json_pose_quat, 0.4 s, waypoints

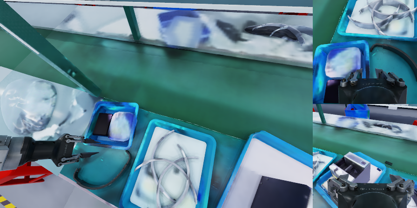R 295 -471 273, 75 29 -59, 35 -94 -1, 102. L 364 265 88, 26 -45 -85, -96 -22 -18, 34. Camera 434 -7 504, 35 26 -90, 34 -93 -14
{"right": {"position": [0.295, -0.471, 0.273], "rotation": [0.083, -0.878, -0.157, -0.444], "gripper": 0.102}, "left": {"position": [0.364, 0.265, 0.088], "rotation": [0.093, 0.738, -0.618, 0.254], "gripper": 0.034}}

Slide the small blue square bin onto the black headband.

{"left": {"position": [0.366, 0.271, 0.087], "rotation": [0.094, 0.738, -0.619, 0.254]}}
